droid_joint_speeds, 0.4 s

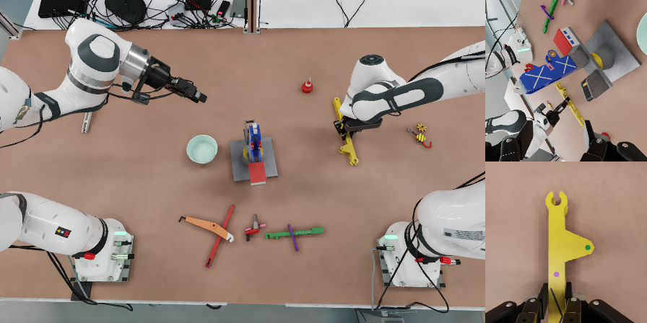R joints -25 28 42 -134 -26 137 -151, 413 -373 17, -25 -5 -97, -15 99 -1, 24. L joints -19 -14 -6 -139 -65 119 -134, 373 162 335, -15 -78 -61, 49 47 -73, 62. Camera -124 9 1060, 38 3 -93, 2 -100 -3

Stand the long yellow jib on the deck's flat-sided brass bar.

[-0.02, -0.01, 0.02, 0.00, 0.00, -0.02, 0.00, 1.00, 0.00, 0.00, 0.00, 0.00, 0.00, 0.00, 0.00, 0.30]
